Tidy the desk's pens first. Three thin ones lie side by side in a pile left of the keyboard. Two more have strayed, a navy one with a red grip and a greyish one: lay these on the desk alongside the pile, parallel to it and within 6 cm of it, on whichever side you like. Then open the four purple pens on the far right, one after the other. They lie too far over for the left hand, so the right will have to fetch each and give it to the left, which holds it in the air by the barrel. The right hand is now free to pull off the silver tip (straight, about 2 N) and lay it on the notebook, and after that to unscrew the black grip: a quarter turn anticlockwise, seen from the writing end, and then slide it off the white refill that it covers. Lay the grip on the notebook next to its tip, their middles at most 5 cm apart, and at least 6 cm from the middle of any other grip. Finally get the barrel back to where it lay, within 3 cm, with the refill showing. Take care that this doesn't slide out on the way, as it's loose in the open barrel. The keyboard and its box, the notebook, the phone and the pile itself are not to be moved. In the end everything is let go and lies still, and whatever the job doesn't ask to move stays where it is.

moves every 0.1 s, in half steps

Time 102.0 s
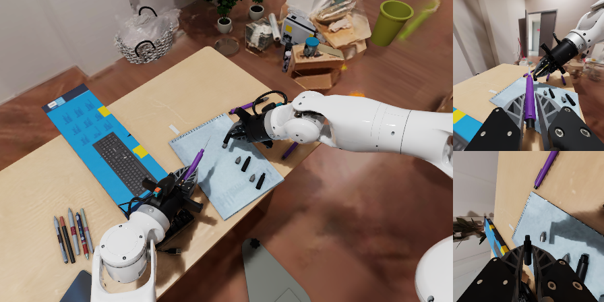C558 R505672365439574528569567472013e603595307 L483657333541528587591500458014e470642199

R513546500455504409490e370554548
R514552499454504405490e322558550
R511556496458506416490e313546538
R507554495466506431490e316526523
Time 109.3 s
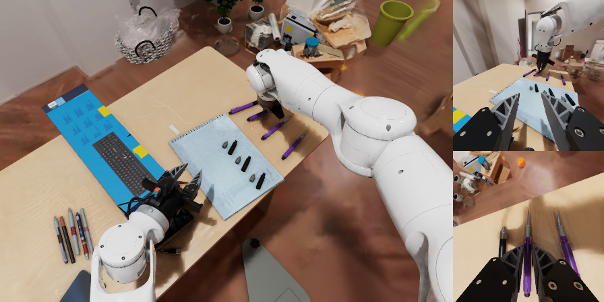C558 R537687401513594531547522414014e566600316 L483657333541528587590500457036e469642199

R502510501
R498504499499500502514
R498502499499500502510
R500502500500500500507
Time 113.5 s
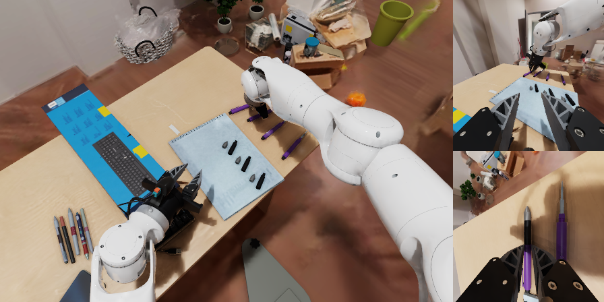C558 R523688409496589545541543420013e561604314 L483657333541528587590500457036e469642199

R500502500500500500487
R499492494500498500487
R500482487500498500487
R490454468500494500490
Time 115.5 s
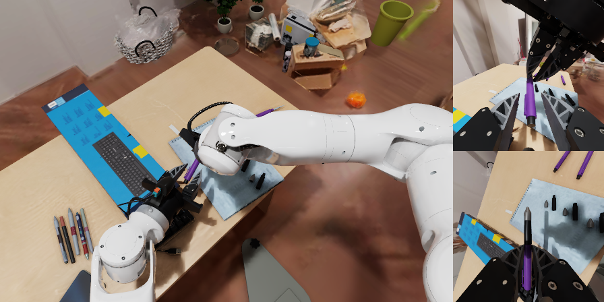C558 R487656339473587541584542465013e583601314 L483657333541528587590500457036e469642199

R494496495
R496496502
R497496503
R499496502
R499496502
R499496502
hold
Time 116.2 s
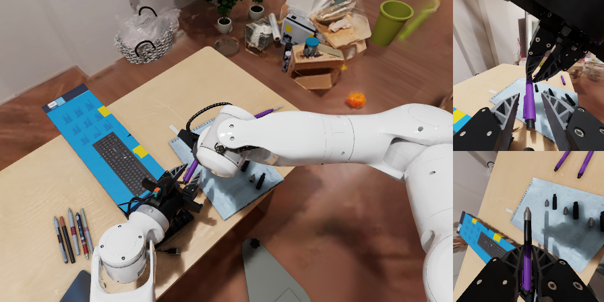C558 R486656339473587542584542466013e583601314 L483657333541528587590500457036e469642199

hold
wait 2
L500500500500500500464
L500500500500500500464
L500500500500500500478
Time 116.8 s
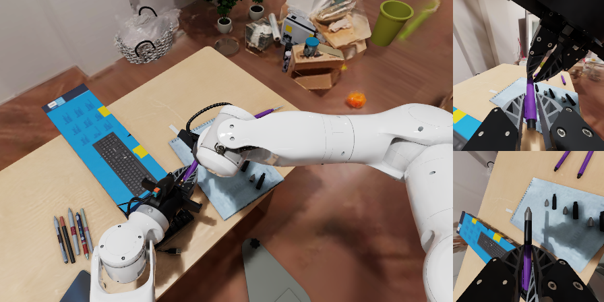C558 R486656339473587541584542465013e583601314 L483657333541528587591500457016e469642199

L502500501500500500484
L502500501500500500484
L502500501500500500484
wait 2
R499500502500500500515
R499500502500500500515
R502500501500500500512
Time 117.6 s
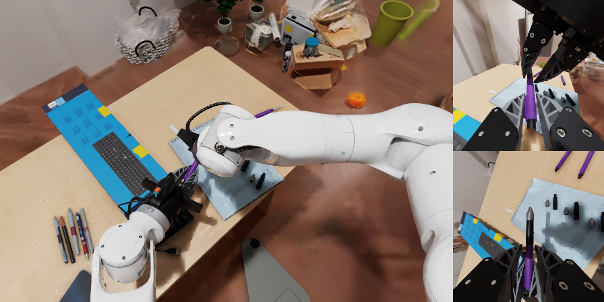C558 R486656339473587542584543466026e583601314 L483657333541528587590500457016e470642199

hold
hold
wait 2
R505502509494500495500
R509500518489500491500
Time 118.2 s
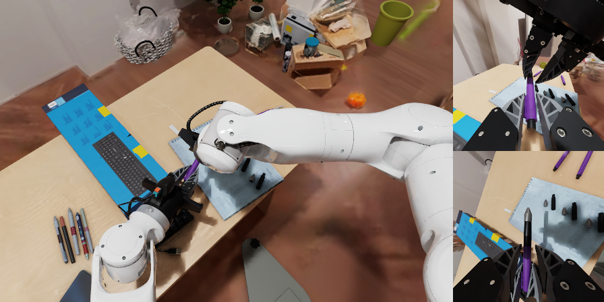C558 R487656340475589539585539465027e582600314 L483657333541528587590500457016e470642199

R514496540477500487500
R521498553468498482500
R522494562470500483500e462466518
R518496554473500483500e456464519
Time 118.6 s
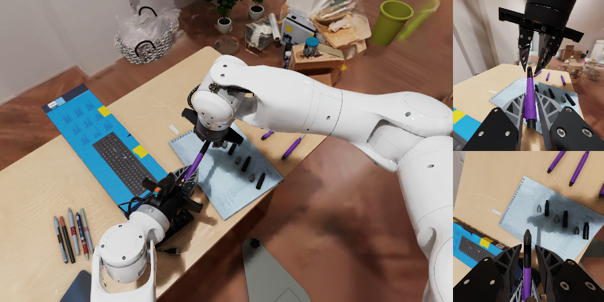C558 R491656349486597518590520461027e577597317 L483657333541528587590500457016e470642199

R514498537485502487500
R504500517492502494500
hold
hold
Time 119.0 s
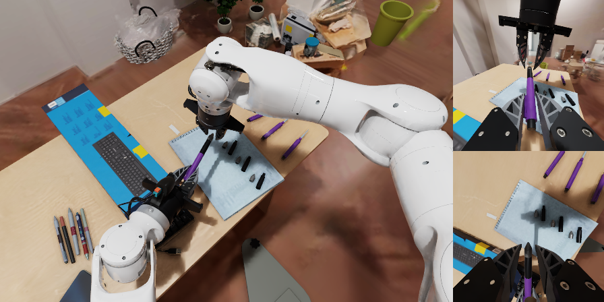C558 R493656353490599513590514459027e573594318 L483657333541528587590500457016e470642199

hold
hold
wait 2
R502500501
hold
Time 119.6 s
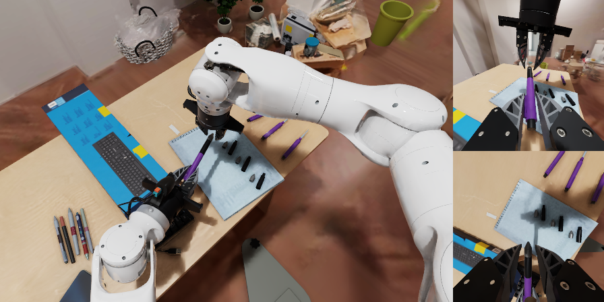C558 R493656353491599513590514459027e573594318 L483657333541528587590500457016e470642199

R503500503500500500473
R503500503500500500473
R503500503500500500485e506480505
R503500505500500500488e506478505
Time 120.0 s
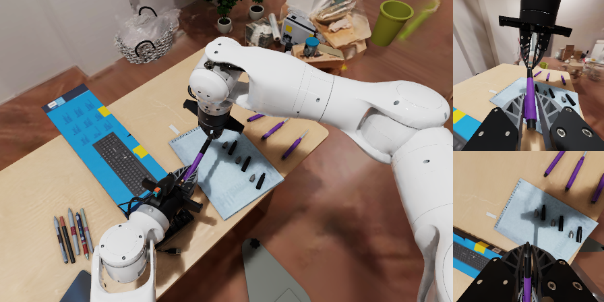C558 R493656352491599513590514459013e573593318 L483657333541528587590500457016e470642199

R507498511500500500488
R509500518500502500488
R514498527
R516496534
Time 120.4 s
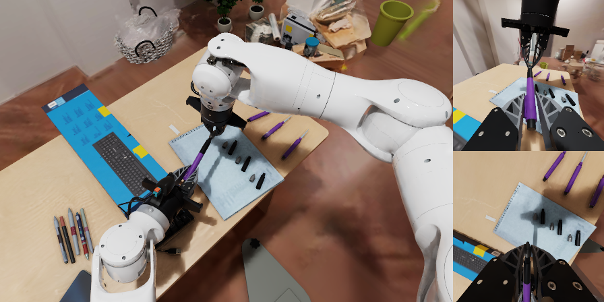C558 R495656356491599513590513459013e573592318 L483657333541528587590500457016e470642199

R513494531
R508494525
R503496513
R499498504
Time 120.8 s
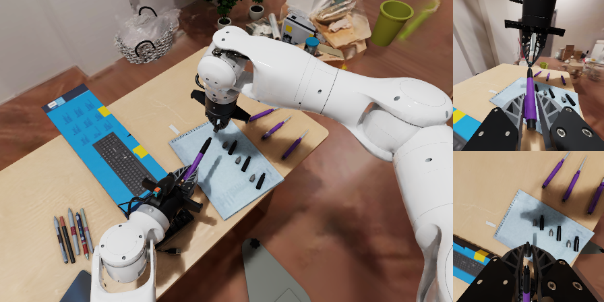C558 R497656360492599513590513459013e573592318 L483657333541528587590500457016e470642199

hold
hold
hold
hold
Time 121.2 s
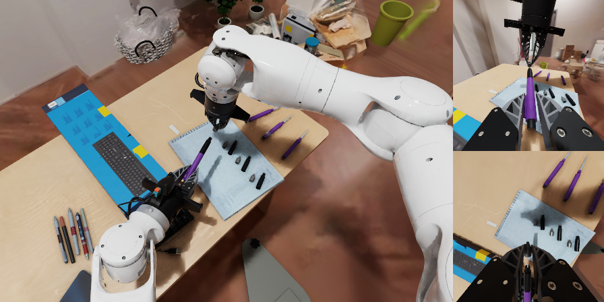C558 R496655360491599513590514459013e574591319 L483657333541528587590500457016e470642199

hold
R500512513500500503490
R498526527501500506490
R498560550498500509490
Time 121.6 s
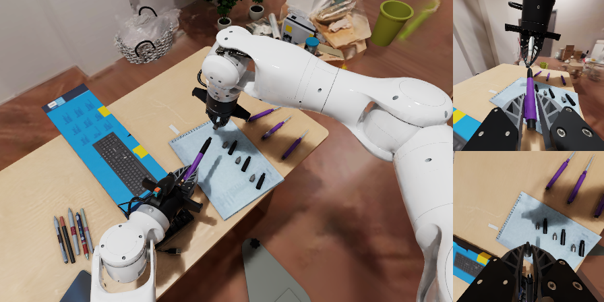C558 R496659365487598513590517459013e572592318 L483657333541528587590500457016e470642199

R493586569497498510490
R490604575497500510490
R486608571497502513490
R489592551498502509490e416538480
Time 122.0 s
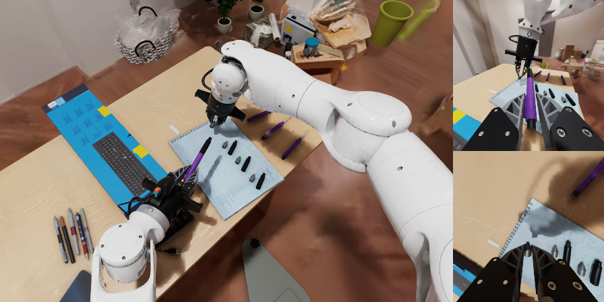C558 R493678380478597512588525460013e560598317 L483657333541528587590500457016e470642199

R496574533497502503490e415528477
R490544510496502505490
R497524500
R500510500
